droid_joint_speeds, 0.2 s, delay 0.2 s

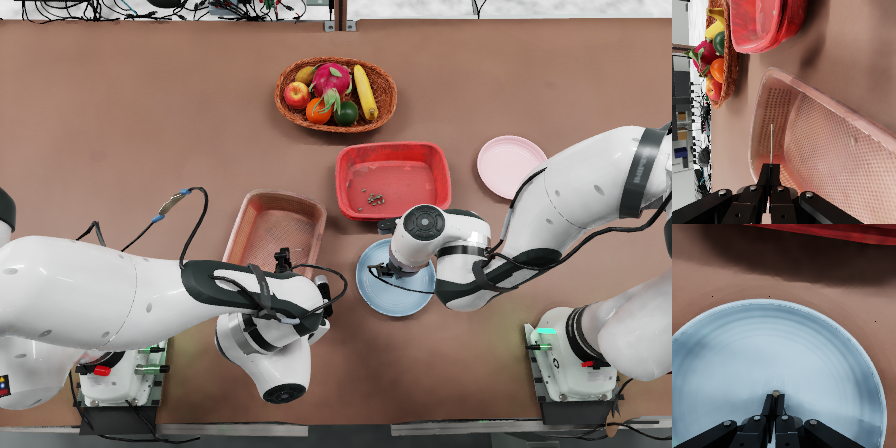R joints 32 15 31 -150 -21 161 70, 159 -135 18, 0 -1 -100, 22 -98 1, 5. L joints -78 6 -15 -146 67 115 -61, 179 139 137, 82 8 -57, -57 -6 -82, 4. Camera -89 23 1049, 35 0 -94, -1 -100 0

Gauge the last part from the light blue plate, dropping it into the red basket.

[0.00, 0.00, 0.00, 0.00, 0.00, 0.00, 0.00, 1.00, 0.00, 0.00, 0.00, 0.00, 0.00, 0.00, 0.00, 1.00]
